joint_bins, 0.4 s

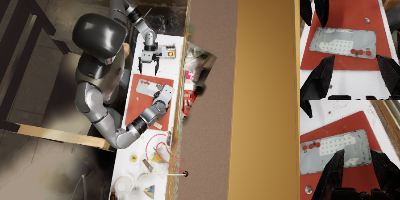R joints -56 -34 60 -3 47 45 27, 229 48 44, -3 70 -72, 97 -14 -18, 38. L joints 30 70 -4 -29 -18 -6 -42, 127 119 60, 20 -75 -63, -98 -19 -9, 62. Camera 268 -267 1024, -9 26 -96, 94 33 0

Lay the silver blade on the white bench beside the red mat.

138 122 117 110 139 141 104 114 125 125 138 152 109 117 111 198
